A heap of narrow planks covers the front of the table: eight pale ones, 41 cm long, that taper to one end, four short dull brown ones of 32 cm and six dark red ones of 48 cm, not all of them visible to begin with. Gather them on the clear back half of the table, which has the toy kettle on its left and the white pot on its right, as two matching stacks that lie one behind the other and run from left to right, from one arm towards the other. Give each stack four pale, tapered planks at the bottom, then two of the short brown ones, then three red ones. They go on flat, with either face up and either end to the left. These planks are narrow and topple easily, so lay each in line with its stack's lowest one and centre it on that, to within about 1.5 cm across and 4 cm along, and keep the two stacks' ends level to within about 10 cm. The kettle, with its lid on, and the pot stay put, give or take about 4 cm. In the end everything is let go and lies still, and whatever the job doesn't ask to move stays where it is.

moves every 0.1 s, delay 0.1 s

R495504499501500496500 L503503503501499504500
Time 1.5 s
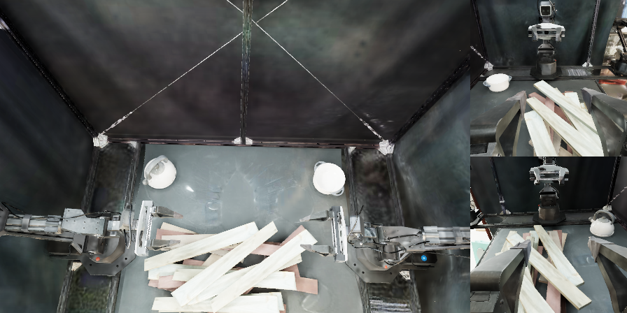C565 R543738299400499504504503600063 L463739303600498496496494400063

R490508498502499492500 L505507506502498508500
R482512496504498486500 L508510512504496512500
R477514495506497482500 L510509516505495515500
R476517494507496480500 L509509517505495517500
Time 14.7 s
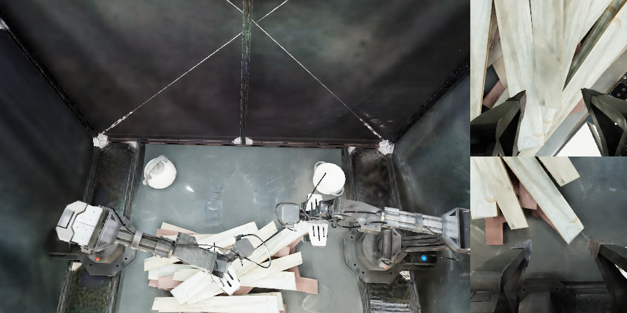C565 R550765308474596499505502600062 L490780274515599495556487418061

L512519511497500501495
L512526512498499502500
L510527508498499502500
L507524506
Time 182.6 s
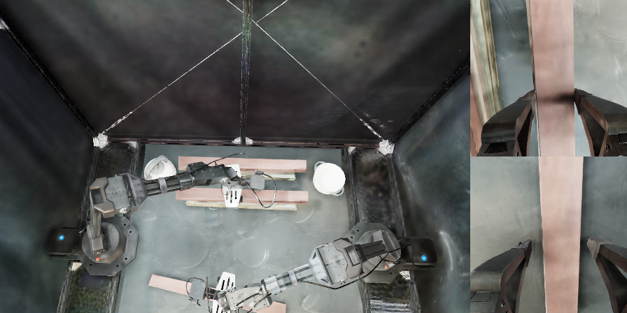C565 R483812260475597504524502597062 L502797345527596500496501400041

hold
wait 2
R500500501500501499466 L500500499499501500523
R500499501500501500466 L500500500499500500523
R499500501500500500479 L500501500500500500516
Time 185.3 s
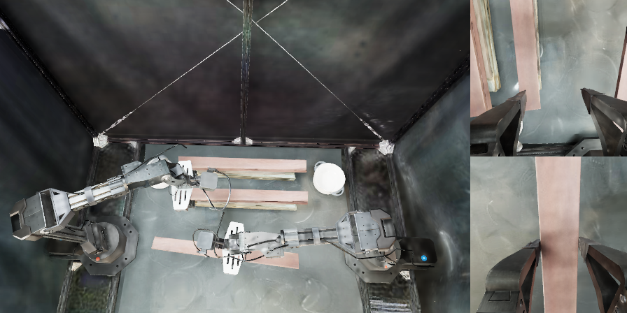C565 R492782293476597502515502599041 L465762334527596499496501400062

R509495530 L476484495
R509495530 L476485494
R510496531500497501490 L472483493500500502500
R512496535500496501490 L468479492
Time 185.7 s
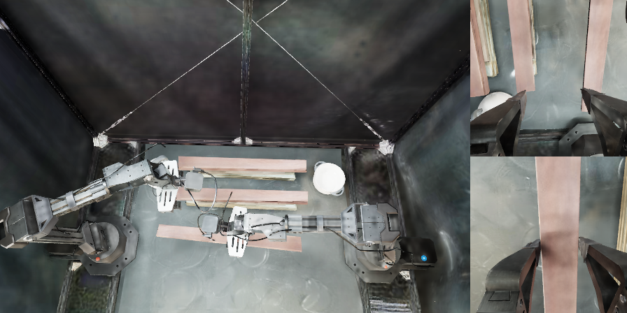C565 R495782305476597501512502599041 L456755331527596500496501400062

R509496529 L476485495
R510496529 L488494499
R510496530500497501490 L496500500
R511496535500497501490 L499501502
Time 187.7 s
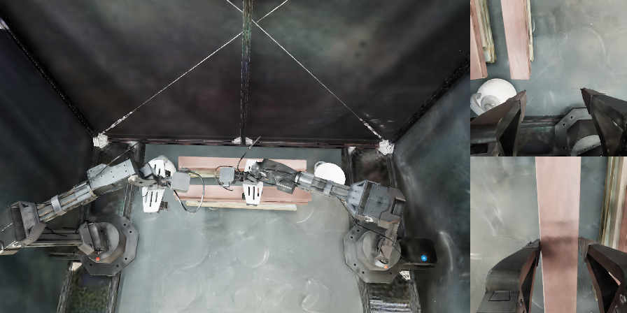C565 R507782343475597500506502600041 L449750329526597500496501400062

R498500500
R497501499
R497501499
R498501499
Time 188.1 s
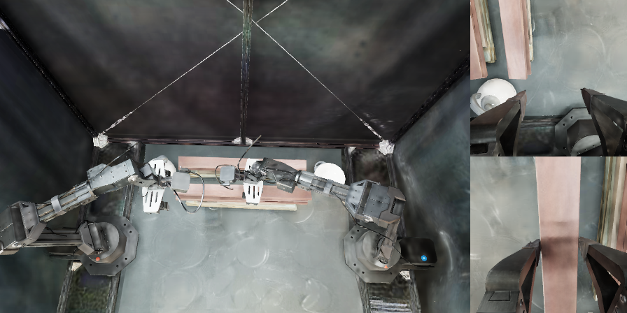C565 R507782344475597500507502600041 L449750329526597500496501400062

R499501498
hold
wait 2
R501506500
R502511499
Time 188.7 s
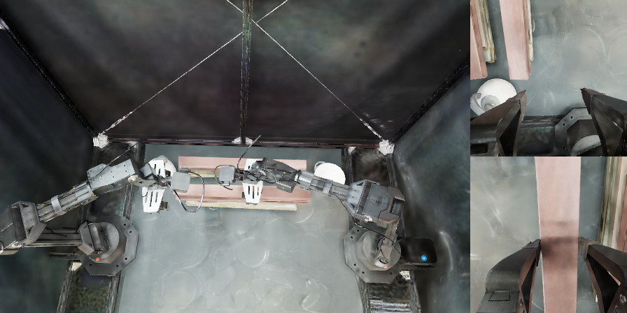C565 R506782344474597499506502600041 L449750329526597500496501400062

R503513499
R504515498
R503515498
R503514498
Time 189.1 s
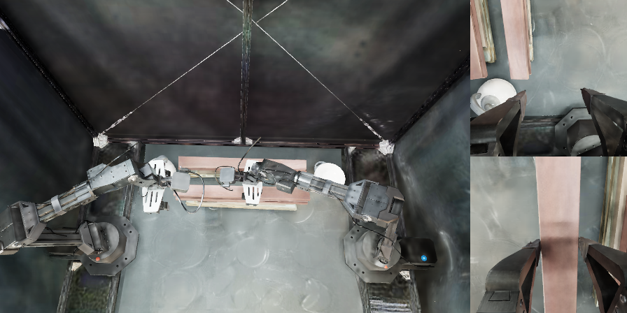C565 R506785344474596500506502600041 L449750329526597500496501400062

R503513498
R503512498
R504513498
R504511498
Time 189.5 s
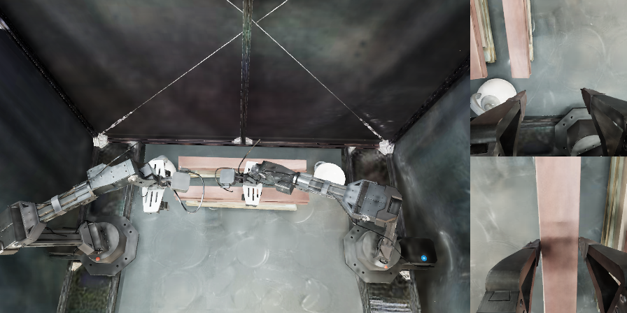C565 R506788344474596500506502600041 L449750329526597500496501400062

R504507498
R504505498
R503504498
R503505499
R504504498
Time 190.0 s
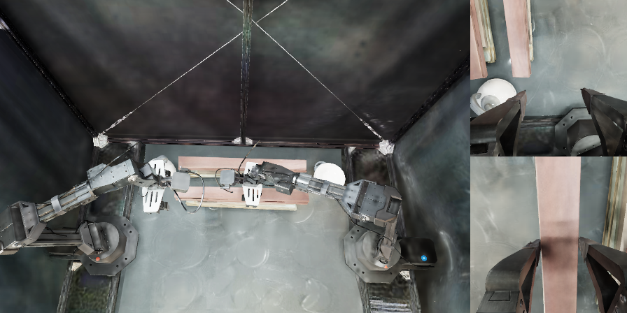C565 R507789344474597499506502600041 L449750329526597500496501400062

R503504499
R502502499
hold
hold
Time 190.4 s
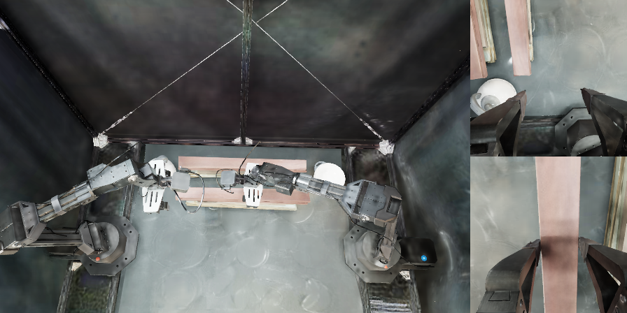C565 R507790344474597499506502600041 L449750329526597500496501400062

R500501499500500500523
R500500500500500500523
R500500500500500500516
hold
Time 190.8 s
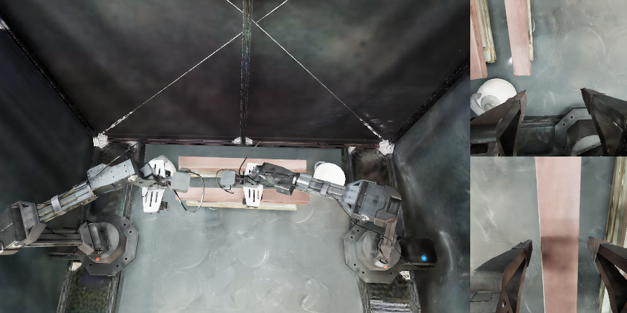C565 R507790344475597499506502600061 L449750329526597500496501400062

hold
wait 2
R500487500
R500476500
R510460497
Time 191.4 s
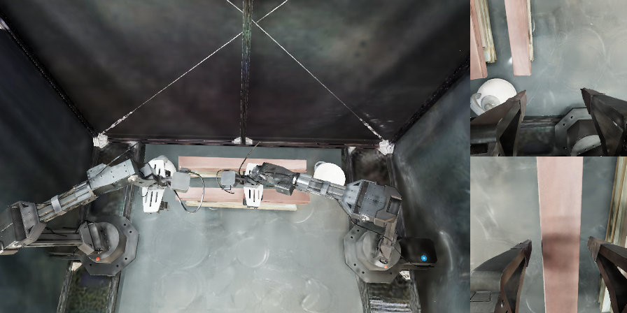C565 R508789343477597498505503600062 L449750329526597500496501400062

R521448495
R533446492
R542453491
R545456491
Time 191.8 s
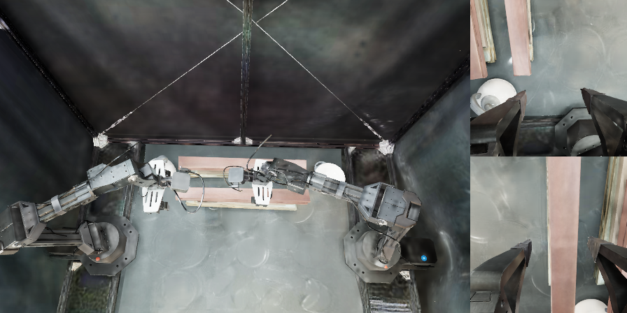C565 R516774340475597499505503600062 L449750329526597500496501400062

R546459490
R546460489
R546460489
R530475493
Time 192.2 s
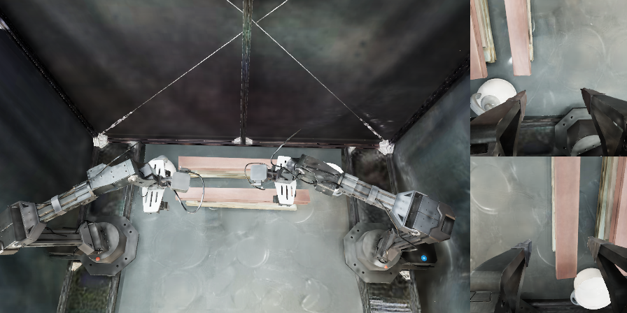C565 R531760336474597499505502600062 L449750329526597500496501400062

R514489497
R504500499
R501501501
hold
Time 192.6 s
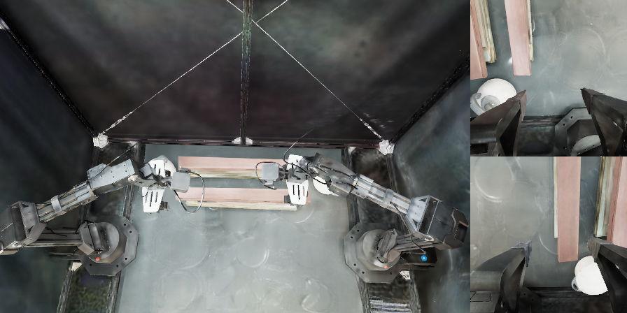C565 R537755335474597499506502600062 L449750329526597500496501400062

hold
hold
hold
hold
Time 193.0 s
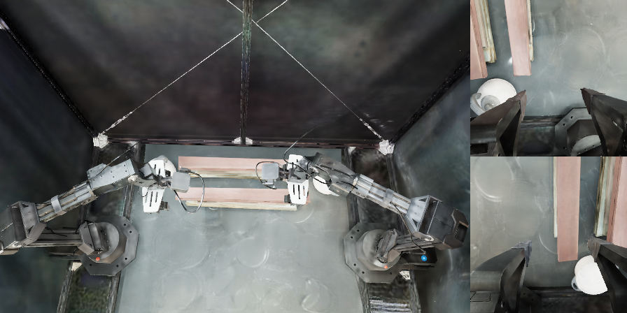C565 R537755335474597499506502600062 L449750329526597500496501400062

hold
hold
hold
hold
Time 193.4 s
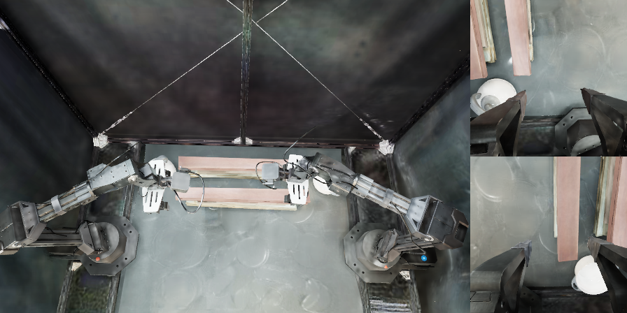C565 R537755335474597499506502600062 L449750329526597500496501400062

hold
hold
hold
hold
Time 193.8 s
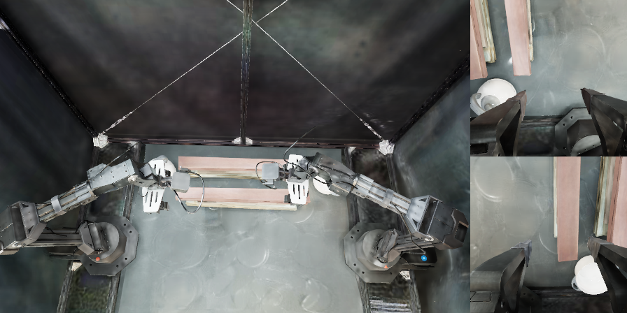C565 R537755335474597499506502600062 L449750329526597500496501400062

done
